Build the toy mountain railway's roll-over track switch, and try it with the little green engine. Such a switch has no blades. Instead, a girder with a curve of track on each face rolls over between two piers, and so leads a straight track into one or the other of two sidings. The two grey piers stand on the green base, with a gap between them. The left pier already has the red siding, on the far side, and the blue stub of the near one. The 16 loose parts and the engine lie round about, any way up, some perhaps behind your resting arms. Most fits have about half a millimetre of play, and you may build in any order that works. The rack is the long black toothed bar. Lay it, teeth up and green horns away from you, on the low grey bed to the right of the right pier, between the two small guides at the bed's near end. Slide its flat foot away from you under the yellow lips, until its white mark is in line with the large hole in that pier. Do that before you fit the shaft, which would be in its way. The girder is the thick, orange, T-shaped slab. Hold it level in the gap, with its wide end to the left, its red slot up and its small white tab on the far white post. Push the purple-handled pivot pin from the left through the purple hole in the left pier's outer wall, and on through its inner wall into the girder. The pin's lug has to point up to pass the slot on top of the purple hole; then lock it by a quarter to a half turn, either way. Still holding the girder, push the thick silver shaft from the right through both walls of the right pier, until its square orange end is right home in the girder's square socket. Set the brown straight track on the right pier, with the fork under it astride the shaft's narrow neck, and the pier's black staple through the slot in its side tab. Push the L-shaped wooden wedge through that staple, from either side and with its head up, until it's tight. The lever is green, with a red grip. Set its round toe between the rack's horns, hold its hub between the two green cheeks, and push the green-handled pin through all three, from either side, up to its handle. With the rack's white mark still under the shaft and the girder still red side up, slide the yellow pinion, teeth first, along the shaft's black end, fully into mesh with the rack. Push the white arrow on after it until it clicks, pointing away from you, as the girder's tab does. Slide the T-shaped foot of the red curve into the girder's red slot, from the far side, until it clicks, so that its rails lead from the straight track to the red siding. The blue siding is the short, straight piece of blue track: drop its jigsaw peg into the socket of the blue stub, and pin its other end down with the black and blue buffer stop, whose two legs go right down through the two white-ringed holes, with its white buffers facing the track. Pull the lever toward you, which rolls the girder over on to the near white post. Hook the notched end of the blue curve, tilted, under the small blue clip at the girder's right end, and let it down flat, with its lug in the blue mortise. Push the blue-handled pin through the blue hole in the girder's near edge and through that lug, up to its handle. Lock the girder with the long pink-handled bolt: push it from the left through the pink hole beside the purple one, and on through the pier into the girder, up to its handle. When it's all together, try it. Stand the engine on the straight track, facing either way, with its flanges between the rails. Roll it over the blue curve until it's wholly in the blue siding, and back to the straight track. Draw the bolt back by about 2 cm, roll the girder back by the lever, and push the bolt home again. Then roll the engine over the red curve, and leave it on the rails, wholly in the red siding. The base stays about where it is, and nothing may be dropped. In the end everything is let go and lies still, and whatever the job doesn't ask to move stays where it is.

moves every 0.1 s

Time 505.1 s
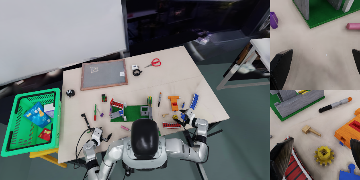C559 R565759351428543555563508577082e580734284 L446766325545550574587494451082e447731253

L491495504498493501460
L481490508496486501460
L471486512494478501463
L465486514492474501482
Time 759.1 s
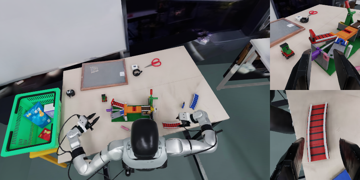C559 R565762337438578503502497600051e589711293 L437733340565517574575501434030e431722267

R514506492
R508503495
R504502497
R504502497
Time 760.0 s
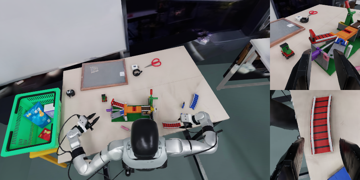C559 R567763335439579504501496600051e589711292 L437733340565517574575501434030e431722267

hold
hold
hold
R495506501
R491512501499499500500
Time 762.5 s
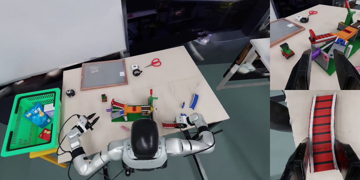C559 R561771336440580502499497600036e588716294 L437733340565517574575501434030e431722267

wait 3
R501490500
R502479500
R496464504
R489455508501501502490
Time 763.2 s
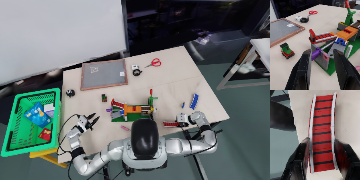C559 R562763336441581502500498600036e589710293 L437733340565517574575501434030e431722267

R478447513500502503490
R471443516500503504490
R465443519501503504490
R464445519500504503490
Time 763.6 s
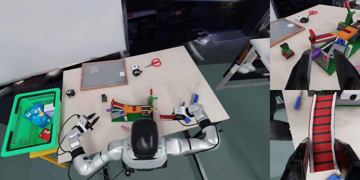C559 R552743342439579505502496600036e589701296 L437733340565517574575501434030e431722267

R461450521499504503490
R460455521498505503490
R458465522497506503490
R457471525497507501490
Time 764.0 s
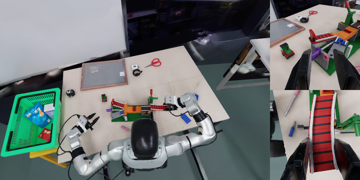C559 R538727350435576507505494600036e586701307 L437733340565517574575501434030e431722267

R454484529497508501490
R452494534497509501490
R454509537498510501490
R454517538500509501490
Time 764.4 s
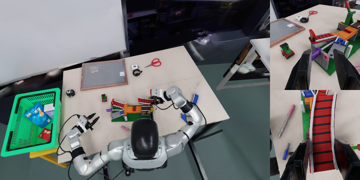C559 R519724359434574507509499600036e574702324 L437733340565517574575501434030e431722267

R458528536501509501490
R459532535503508501490
R463538533504507501490
R465543532504506501490
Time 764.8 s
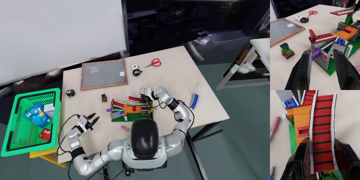C559 R503737369433573511517501599036e561711332 L437733340565517574575501434030e431722267

R473540525504505500490
R479535519504503500490
R488521508504502500490
R492510499504500500490
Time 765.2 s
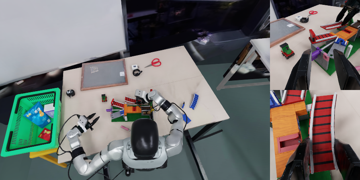C559 R495752374433572515523501597036e553719333 L437733340565517574575501434030e431722267

R495499497504499500490
R494494498504498500490
R495493501503499500490
R496493501503499500490
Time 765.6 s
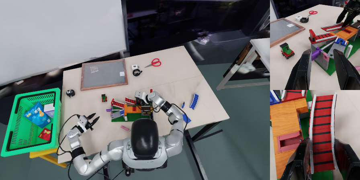C559 R495753373433573516523500597036e554720332 L437733340565517574575501434030e431722267

R495493502503499500490
R494493501503498501490
R496494502
R497495501
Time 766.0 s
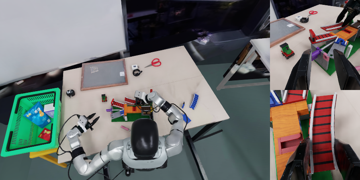C559 R494752373433572516522499598036e554720332 L437733340565517574575501434030e431722267

R498496501
R499498501
hold
hold
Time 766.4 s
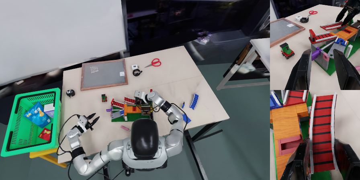C559 R494751373432572516522498598036e553719333 L437733340565517574575501434030e431722267

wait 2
R501500499
R501500499500500499490
R501500497
R502501496
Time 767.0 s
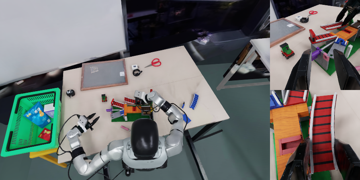C559 R494751373433572516521497598036e554719333 L437733340565517574575501434030e431722267

R501501494
R502502493
R502502492
R502501493
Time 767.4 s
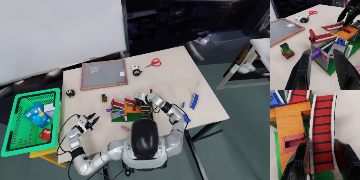C559 R494751371433572517521496598036e555720332 L437733340565517574575501434030e431722267

R501501495499499500490
R501501497499497500490
R500502497499496500490
R501502499500495499490
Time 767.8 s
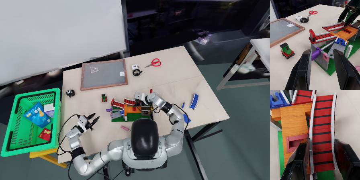C559 R494751370432572515518497598036e555720332 L437733340565517574575501434030e431722267

R502503501500497499490
R502504500499497499490
R502505501
R502506500
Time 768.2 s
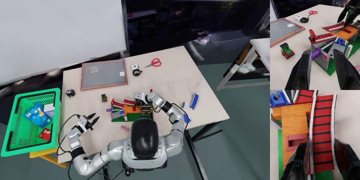C559 R494751370432572512514496599036e555719332 L437733340565517574575501434030e431722267

R502507499
R502507498
R502507496
R502507494
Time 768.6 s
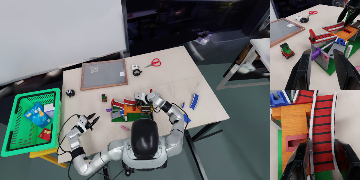C559 R493751370431572513514495599036e555719332 L437733340565517574575501434030e431722267

R502507493
R503507493
R503506493
R503506492
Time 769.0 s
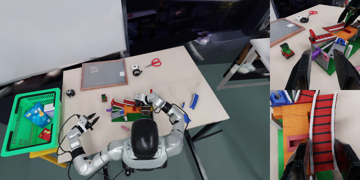C559 R493751369432572514514494599036e555720332 L437733340565517574575501434030e431722267

R503506493
R503506495
R503506496
R503506496
R503505496
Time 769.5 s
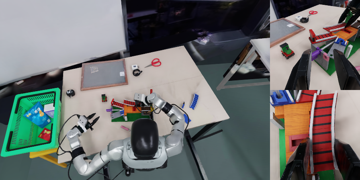C559 R493751369432572513514495599036e556720332 L437733340565517574575501434030e431722267

R503505496
R502505497
R502505497
R502504498
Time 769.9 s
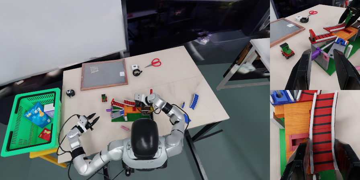C559 R494752368432572513514495599036e556720332 L437733340565517574575501434030e431722267

R501503498
R501503498
R501502498
R501502498
R501502498
R500502498
R500502498
R500502499
R500502499
R500502499
R500501499
hold
R501502500
R501502502499499498490
R501502503498499497490
R501502505498500496490
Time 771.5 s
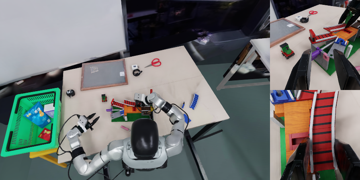C559 R494752368433573511513497599036e555719332 L437733340565517574575501434030e431722267

R501502506499500496490
R501502507500500496490
R501501508501501497490
R501501509501501497490
